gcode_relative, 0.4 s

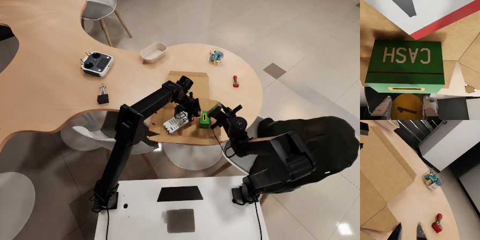R 375 -207 147, 97 19 -13, 23 -71 67, 12. L 381 -118 80, -7 -63 -77, 99 -11 0, 29. Camera -145 12 875, 53 -3 -85, -5 -100 1

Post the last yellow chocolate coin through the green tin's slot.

T1 G91 G1 X0.6 Y-6.4 Z4.0 A-11.4 B-6.3 C10.4 S5.8
T2 G91 G1 X0.3 Y-0.2 Z-0.2 A0.0 B0.0 C0.0 S21.5
